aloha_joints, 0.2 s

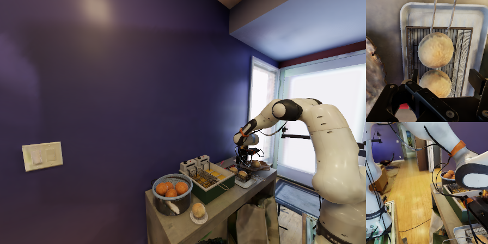R joints -30 21 -6 -118 5 140 -29, 485 -349 117, 3 1 -100, 18 98 1, 79. Camera 135 714 637, 70 -70 -12, -71 -71 -1
[-0.531, 0.364, -0.104, -2.055, 0.094, 2.448, -0.503, 0.90]

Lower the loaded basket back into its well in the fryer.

[-0.457, 0.314, -0.109, -2.028, 0.045, 2.351, -0.389, 0.91]
